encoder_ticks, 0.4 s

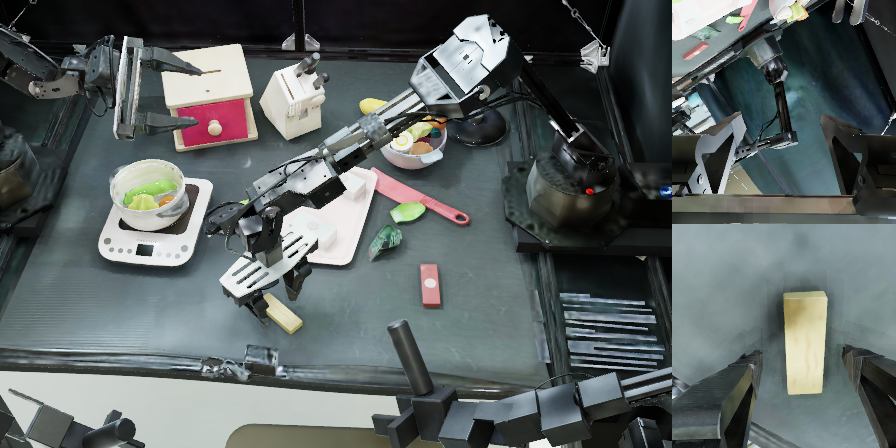R joints 25 37 -14 -1 65 69, -221 -18 22, 0 1 -100, 73 -68 -1, 50. L joints 0 -30 70 -7 -33 37, 24 122 219, 6 -99 -15, 86 -2 51, 69. Camera -916 -147 980, 67 4 -74, 5 -100 -1
2334,2467,1894,2038,2789,2835,50,2053,1707,2841,1972,1669,2463,69

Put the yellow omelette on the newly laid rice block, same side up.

2332,2478,1894,2039,2790,2835,50,2053,1707,2841,1972,1669,2463,69
